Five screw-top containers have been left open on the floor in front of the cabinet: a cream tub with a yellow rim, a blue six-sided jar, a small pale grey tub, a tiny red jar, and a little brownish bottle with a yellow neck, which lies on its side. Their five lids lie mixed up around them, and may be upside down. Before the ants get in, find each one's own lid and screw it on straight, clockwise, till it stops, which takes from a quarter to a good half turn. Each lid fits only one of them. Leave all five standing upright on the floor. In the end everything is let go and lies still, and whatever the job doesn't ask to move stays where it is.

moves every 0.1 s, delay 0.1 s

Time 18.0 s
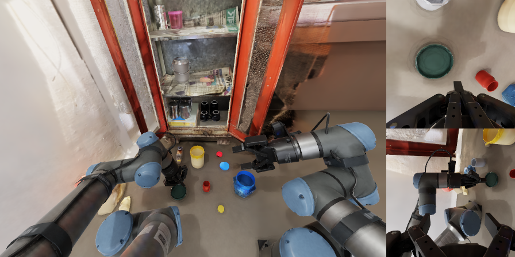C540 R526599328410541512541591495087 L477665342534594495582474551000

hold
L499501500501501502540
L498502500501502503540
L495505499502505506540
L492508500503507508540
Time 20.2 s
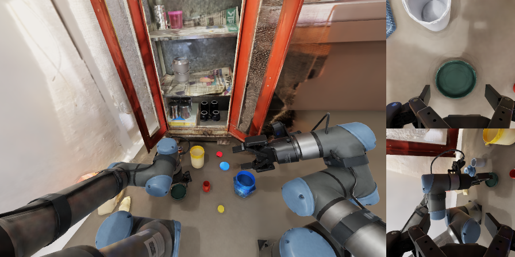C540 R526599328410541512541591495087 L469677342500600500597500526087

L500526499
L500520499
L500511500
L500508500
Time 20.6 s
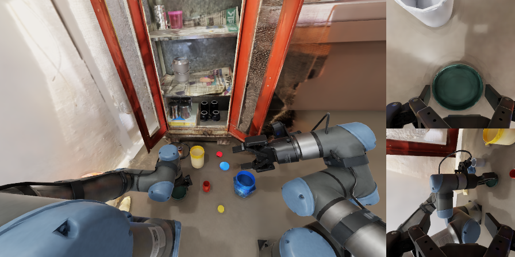C540 R526599328410541512541591495087 L469685341500600500596500528087

L500503500500500500460
L500501500500501500460
L500500500500502500460
L500499500500502499460
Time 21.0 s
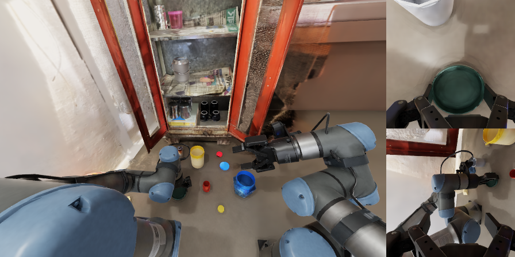C540 R526599328410541512541591495087 L469685341500600500596500527079

L500499500500502499460
L499499500500502500460
hold
hold
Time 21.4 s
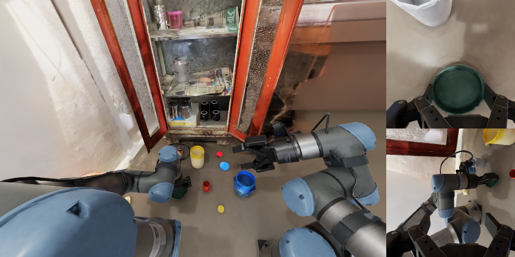C540 R526599328410541512541591495087 L469686341500600499597500525079

hold
hold
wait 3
R500501500 L500494500
R499501500 L500489500
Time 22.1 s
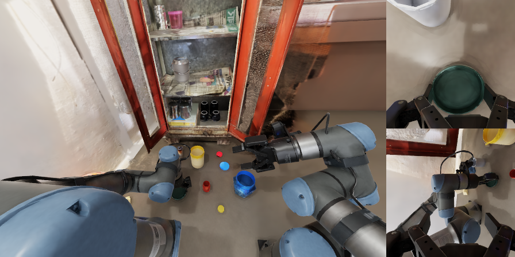C540 R526599328410541512541591495087 L469685341500600499597500525079

L504476500499492496490
L508468500498485492490
L516461500494469485490
L521463499491460481490
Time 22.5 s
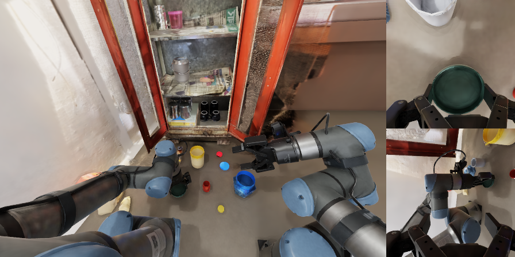C540 R525599328410541512541591495087 L471675341509600498591493540079

L525463499486452478490
L525463499483453479490
L524463500479454480490
L523464500476456481490
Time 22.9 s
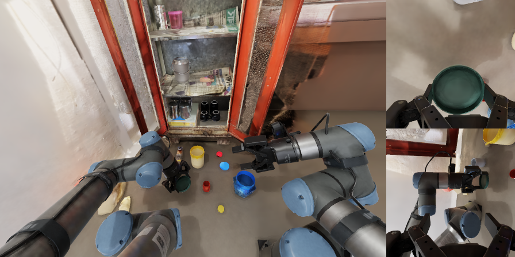C540 R525599328410541512541591495087 L480661341538592492549487586079

L522465500472457482490
L522466500470458483490
L521467500466459484490
L520468500464460485490
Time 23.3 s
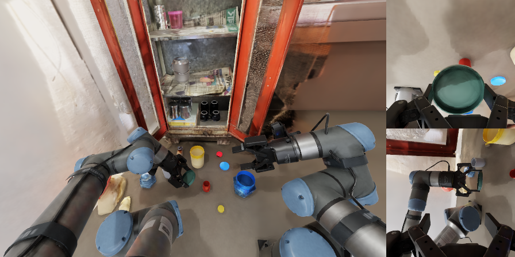C540 R525599328410541512541591495087 L488649341563577488498517599079

L518468500460463486490
L517469500458465487490
L516470500455468488490
L516471501454469488490
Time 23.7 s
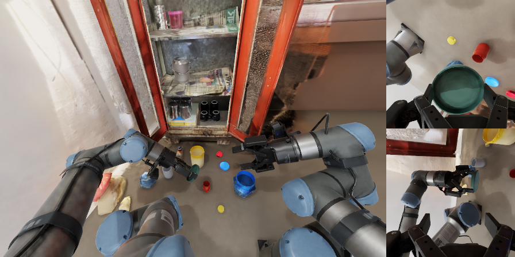C540 R525599328410541512541591495087 L495638341581557486466565568079

L516472500452473488490
L516472499451475487490
L517472496449480487490
L518472495449482487490
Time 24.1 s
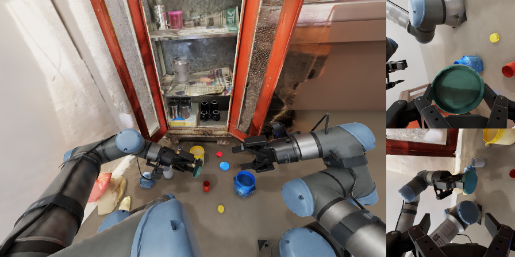C540 R525599328410541512541591495087 L500627340593534486467594506079

L519472493448488486490
L519472491448490485490
L520472489448495484490
L520472488448498484490
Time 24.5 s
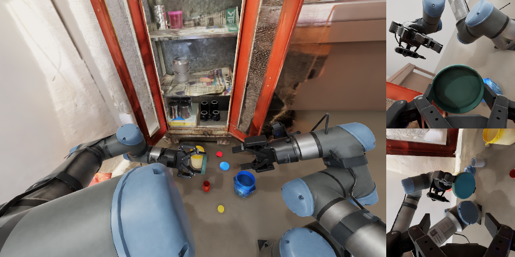C540 R525599328410541512541591495087 L507617338599506486487581443079

L522473485448503483490
L521473485449506483490
L521474485452509483490
L520475486454511484490
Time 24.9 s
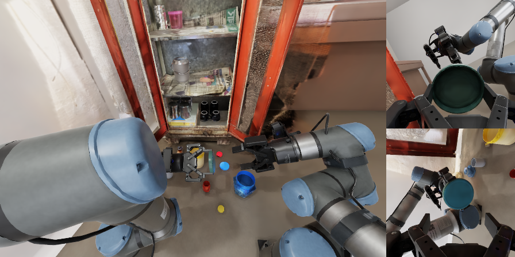C540 R525599328410541512541591495087 L515607332596475487495533406079

L515482490466510488490
L510488492476509491490
L504494496490504496490
L502497498496502498490
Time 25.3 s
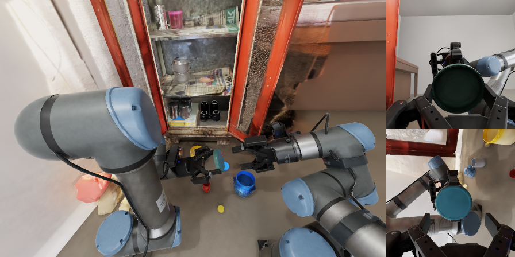C540 R525599328410541512541591495087 L519602329590458488487500401079

hold
hold
hold
hold
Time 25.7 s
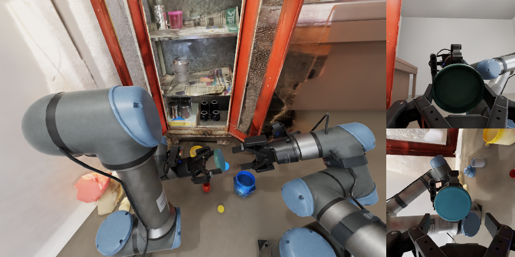C540 R525599328410541512541591495087 L519602329590459488487500401079

R494502502
R487504503501500499500
R475508506502499499500
R468509507503499499500
R471509507
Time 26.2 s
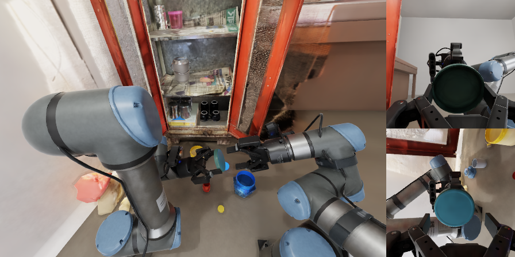C540 R518602330410541512541591497087 L519602329590459488487500401079

R480507504
R490505502
R493504501
R497502500499500500460
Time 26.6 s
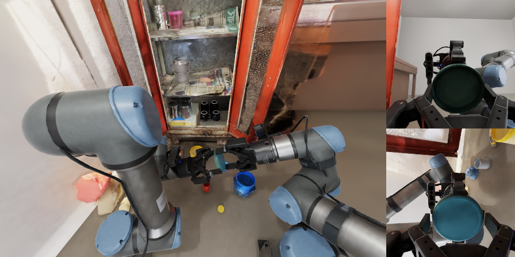C540 R512604331410541512542591498087 L519602329590459488487500401079

R499501500499501500460
R500500500499501500460
R500500500498501500460
R500500500498500501460
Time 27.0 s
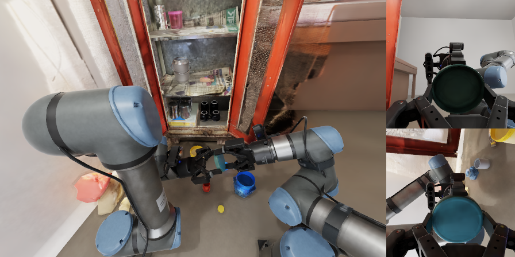C540 R512604331410542513542591497081 L519602329590458488487500401079

R500500500498501501460
L500501500500500500514
R501499500 L500501500500500500509
R506497499 L500501500500500500509
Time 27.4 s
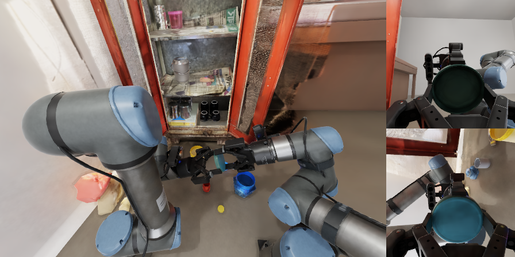C540 R512604331410541513541591495081 L519602329590458488487500401081

R512494498 L500500500500500500507
R512505505505497491490 L494503501
R509518513511494483490 L488505502
R501535524516488473490 L473514508510496506491
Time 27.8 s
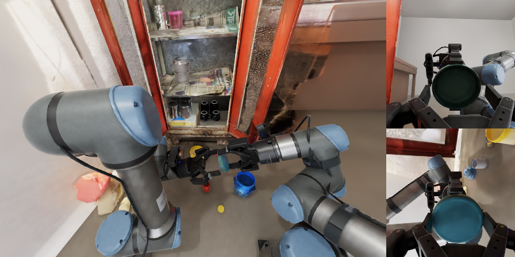C540 R516606333414549512549587501081 L517603329590458488487500401087

R495544529517486470490 L462521514521493512491
R487548536510488468490 L453529520534491519491
R484546539505494470490 L451531522538492522500
R479541545496503472490 L450532522542495523500
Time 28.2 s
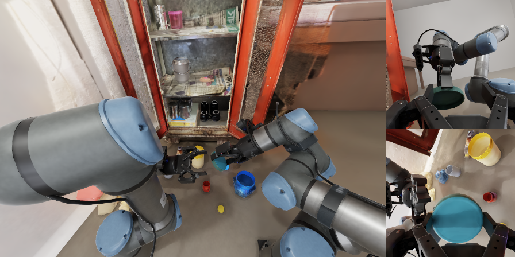C540 R512622345436576510576562520081 L503612335597481486492532406078

R475539548492509474490 L450532522542497523500
R473539546490511473490 L450532520541502524500
R473540540491508471490 L450533518540504525500
R474540529493502469490 L449533515538509526500
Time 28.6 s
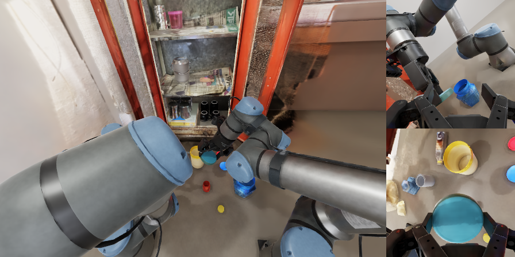C540 R503637361467594507594533507081 L485624342597519485476570433078

R475539524494499469490 L449533513536511526500
R482530515496497476490 L449533510534514527500
R487520510497498483490 L449533509532516528500
R495508504498499493490 L448534509530519529500
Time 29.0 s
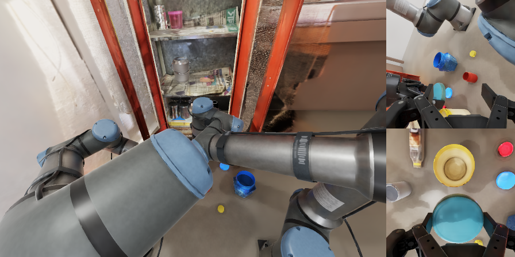C540 R496648367498600501600502508081 L467636346582556487443577473078

R497503502499500497490 L448534511528521529500
L447535513525523529500
L447535514522524529500
L445535517519525530500
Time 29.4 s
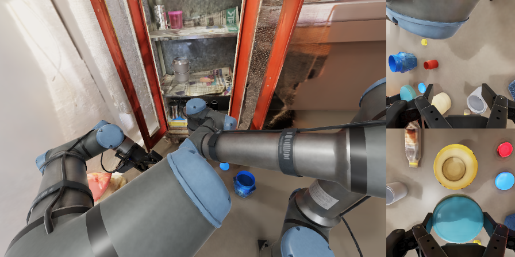C540 R496649368500600500600500508081 L447649350552585491416553515078

L445536518517526531500
L446535519513526531500
L449534518511526530500
L462525513506519522500
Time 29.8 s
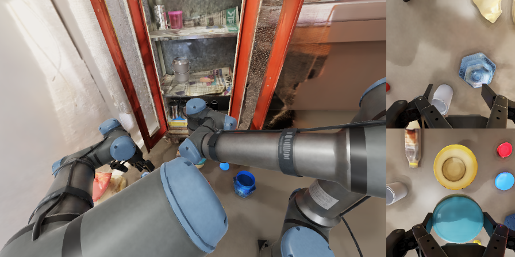C540 R496649368500600500600500508081 L428661357514599497414513549078

L474517509504513515500
L489507504501505506500
L496503502501503503500
hold
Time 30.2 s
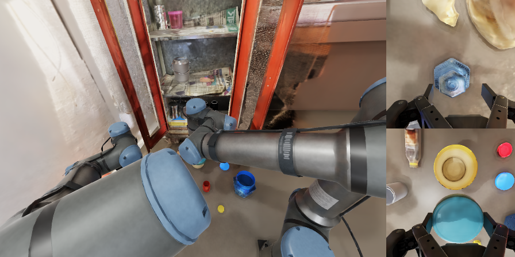C540 R496649368500600500600500508081 L421665359500600500419500559078

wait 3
R499501505
R499502510
R498506523
R498508533
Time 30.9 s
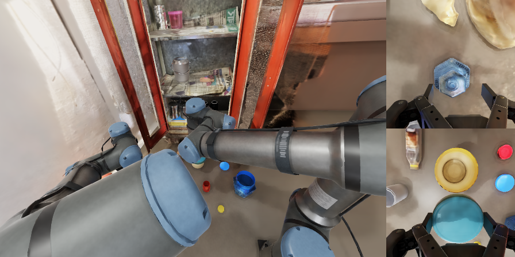C540 R495649371500600500600500508081 L421665359500600500420500560078

R498510542
R498511543
R499512532
R499513521
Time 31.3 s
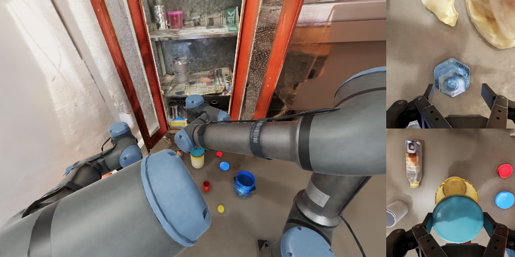C540 R494653385500600500600500508081 L421665359500600500420500560078

R500511508
R500508505
R501504501
R501503500
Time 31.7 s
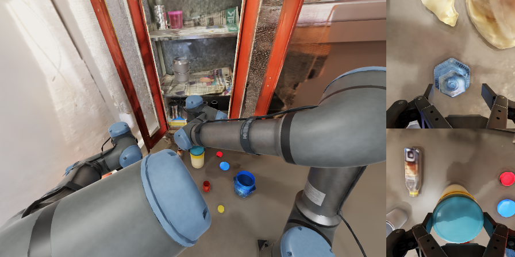C540 R494656387500600500600500508081 L421665359500600500420500560078

R501502500
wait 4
R501501500
R501502500
R500502500
R500502500
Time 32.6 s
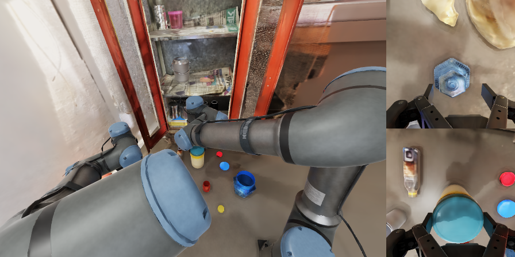C540 R494656387500600500600500508081 L421665359500600500420500560078

R500502500
hold
R500502500
R500502500
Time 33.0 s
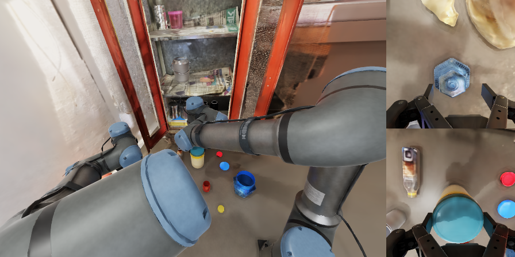C540 R494657387500600500600500508081 L421665359500600500420500560078

R500502500
R500502499
R500503499
R500500500
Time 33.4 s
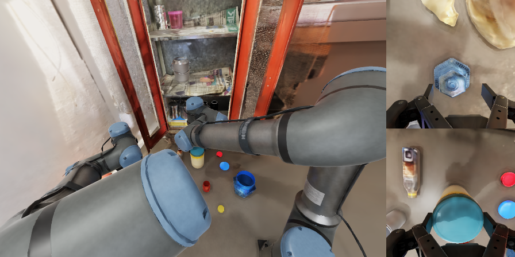C540 R494657387500600500600500508081 L421665359500600500420500560078

hold
hold
hold
R500499500500516500490
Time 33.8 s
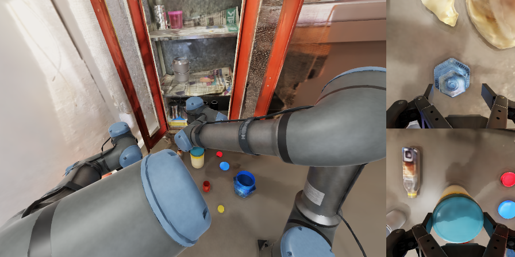C540 R494657387500600500600500508081 L421665359500600500420500560078

R500499500500533500490
R500499500500546500490
R500499500500546500490
R500500499500529500490
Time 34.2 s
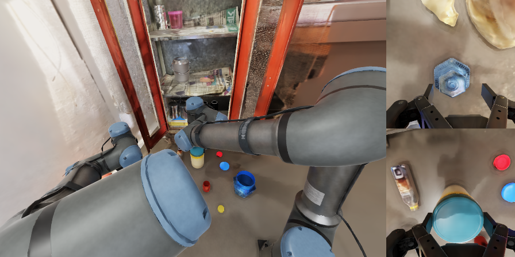C540 R494657387500600500593500462081 L421665359500600500420500560078

R500500499500513500490
R500501499
hold
R500502499
R500500500
hold
R500499500
hold
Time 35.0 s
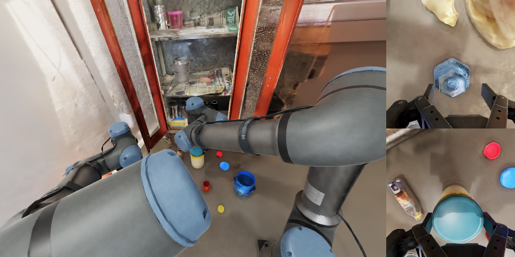C540 R494657387500600500588500452081 L421665359500600500420500560078

hold
R500500500500516500490
R500499500500533500490
R500500500500546500490
R500500500500546500490
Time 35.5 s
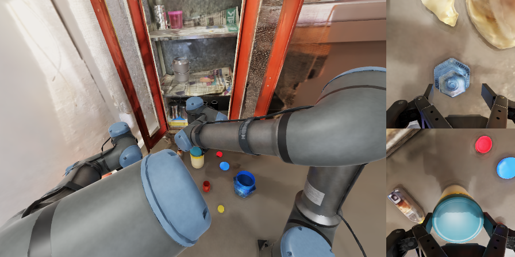C540 R494657387500600500568500427081 L421665359500600500420500560078

R500500499500529500490
R501500498500513500490
R500501499
hold
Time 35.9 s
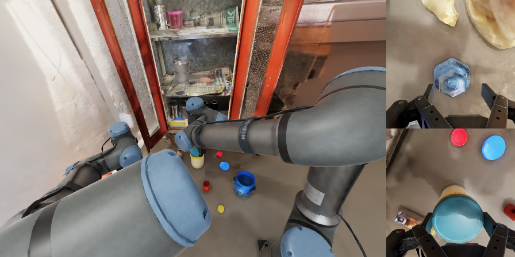C540 R494658387500600499547499412081 L421665359500600500420500560078

R499501500
hold
R500501500
R499501500
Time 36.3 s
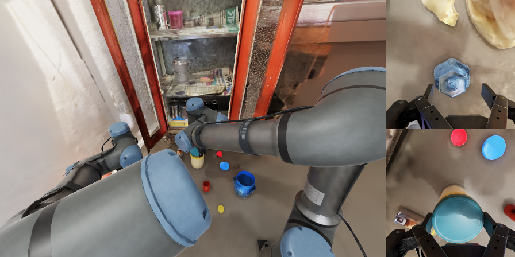C540 R494658387500600499547499412081 L421665359500600500420500560078

R499502500
R500502500
R500502499
R500502499
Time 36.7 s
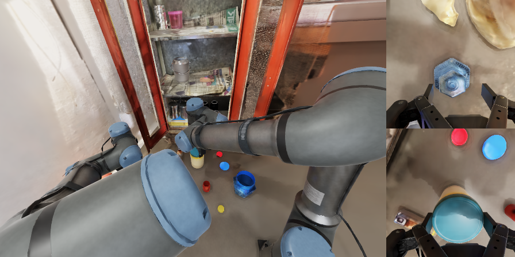C540 R494659387500600500547500412081 L421665359500600500420500560078

R500500500
hold
R500499500
hold
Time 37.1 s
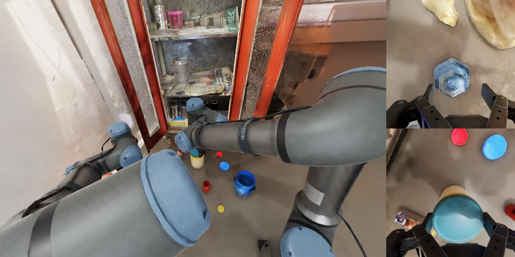C540 R494659387500600500547500412081 L421665359500600500420500560078

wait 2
R500500500500503500490
R500501500500506500490
R500502500500517500490
R500502500500525500490
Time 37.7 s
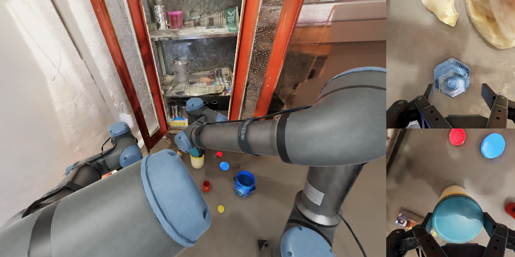C540 R494659387500600500541500409081 L421665359500600500420500560078

R500503499500543500490
R500503499500554500490
R501503499500564500490
R500504499500592500490
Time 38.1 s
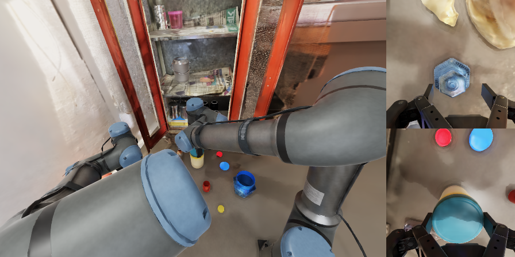C540 R494659387500600499523499403081 L421665359500600500420500560078

R500505500500613500490
R500504499500608500490
R501504499499604499490
R500505499499627499490
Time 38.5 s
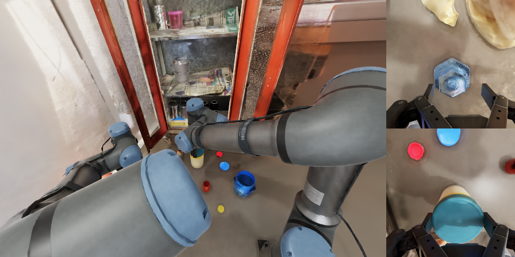C540 R494659387500600500481500402081 L421665359500600500420500560078

R500506499500656499490
R500506499500651500490
R500507499500638500490
R501507498499626500490
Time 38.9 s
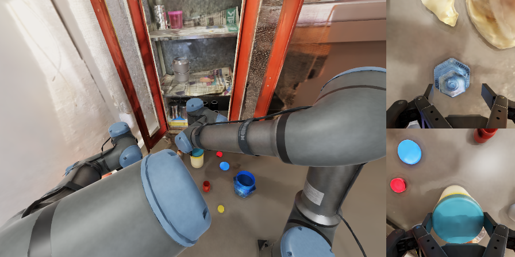C540 R493659388499600500409499459081 L421665359500600500420500560078

R501507498499607500490
R501508498499620500490
R501508499499625500490
R501508498499606500490
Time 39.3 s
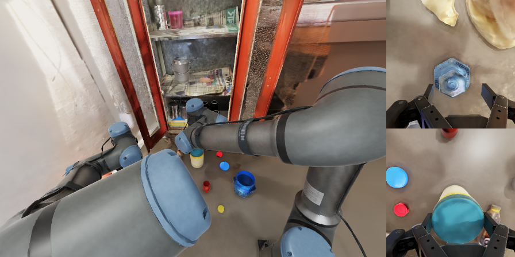C540 R493659388499600500400499503081 L421665359500600500420500560078

R501508498499587499490
R502507497499568499490
R501509497499585499490
R501509497499584499490
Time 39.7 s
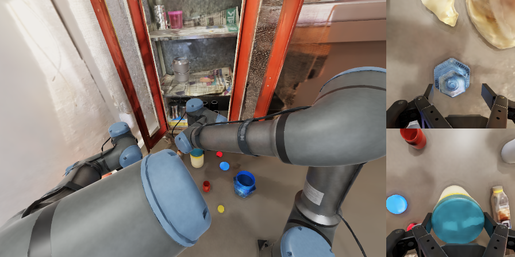C540 R493660388499600500412499548081 L421665359500600500420500560078

R501508497499557499490
R501508497499540499490
R501508497499536500490
R502506497499510499490
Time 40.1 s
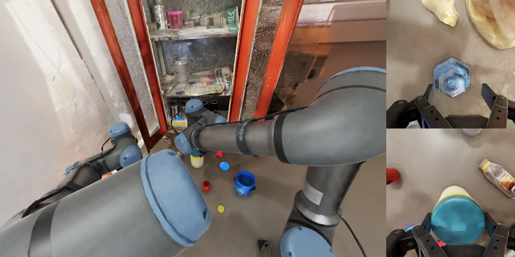C540 R493660388500600500434499575081 L421665359500600500420500560078

R500500500500500500490
R500500500500500500490
R500501500500507500490
R500502499500513500490
